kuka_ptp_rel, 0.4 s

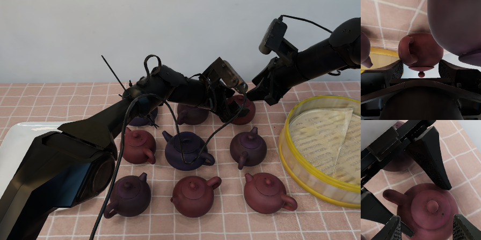R joints 6 127 -101 44 47 -85, 522 -129 116, 36 55 -75, 89 -45 11, 39. L joints -24 156 -135 -65 43 83, 542 -98 56, 32 -79 -52, 93 37 2, 62. Camera 17 33 554, 69 1 -73, 0 -100 -1

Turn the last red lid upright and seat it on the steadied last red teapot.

R: PTP_REL {A1 -1.69, A2 -1.69, A3 0.29, A4 -2.06, A5 -0.37, A6 3.27}
R: GRIP(40.0)
L: PTP_REL {A1 0.34, A2 -3.61, A3 3.42, A4 -0.36, A5 -0.82, A6 0.97}
L: GRIP(61.9)
